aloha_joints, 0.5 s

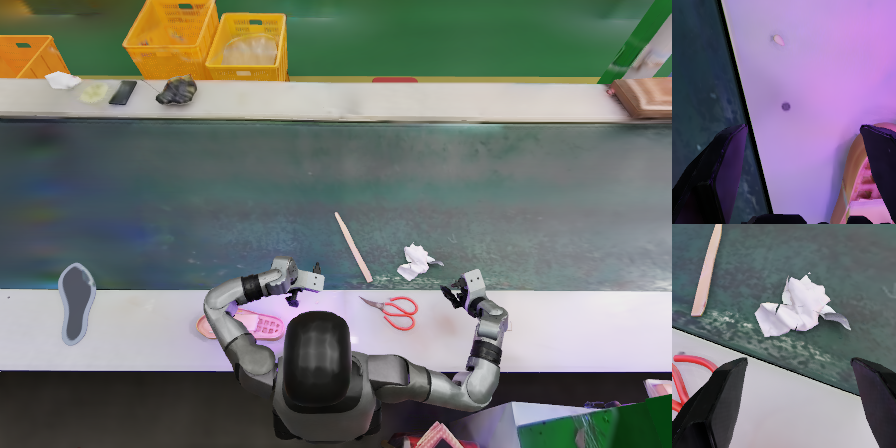R joints 8 -71 -27 14 47 30 50, 271 -363 128, 77 29 -57, 34 -94 -2, 59. L joints -82 54 -68 -18 -14 60 -75, 257 80 86, -4 -14 -99, -99 17 1, 64. Camera -145 -22 1052, 56 -1 -83, 0 -100 1
[-1.433, 0.934, -1.185, -0.319, -0.241, 1.054, -1.303, 0.79, 0.148, -1.234, -0.473, 0.248, 0.827, 0.519, 0.880, 0.73]

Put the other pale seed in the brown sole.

[-1.060, 0.695, -0.837, -0.286, -0.317, 1.342, -0.904, 0.29, 0.148, -1.234, -0.473, 0.248, 0.827, 0.519, 0.880, 0.74]
